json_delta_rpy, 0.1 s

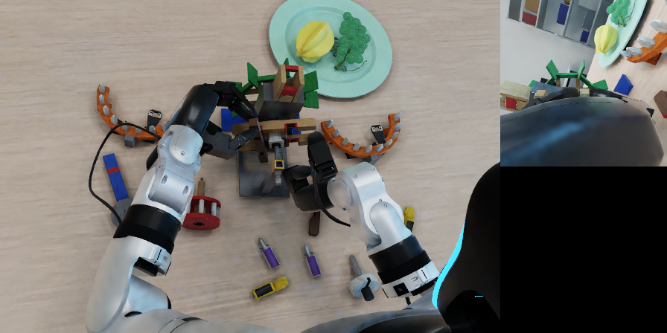R 346 -30 86, 99 10 -6, -2 -32 -95, 11, tips -32 77 130, -33 95 124, -59 42 53. L 339 75 134, -2 -98 -19, 100 -2 -2, 13, tips 23 74 117, 24 94 119, 54 44 49. Camera 6 210 728, 41 -20 -89, -6 -98 19

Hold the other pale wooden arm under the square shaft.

{"right": {"rotation": {"roll": 0.1, "pitch": 0.1, "yaw": -0.1}, "grip": 0.00}, "left": {"position": {"x": 2.4, "y": 0.0, "z": 0.1}, "grip": 0.00}}
